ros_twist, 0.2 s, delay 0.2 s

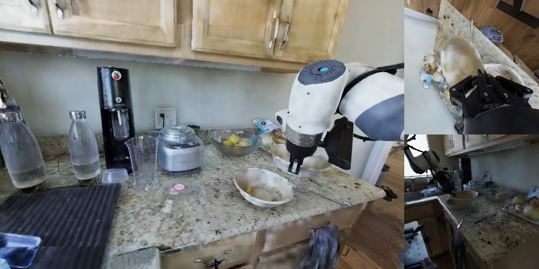R 405 196 142, 31 -48 -82, -43 70 -57, 8. Camera 89 679 398, 87 -39 -31, -39 -92 5

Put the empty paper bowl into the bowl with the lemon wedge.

twist: {linear: {x: 0.005, y: 0.103, z: 0.000}, angular: {x: -0.01, y: -0.02, z: 0.00}}
gripper: {position: 0.000}
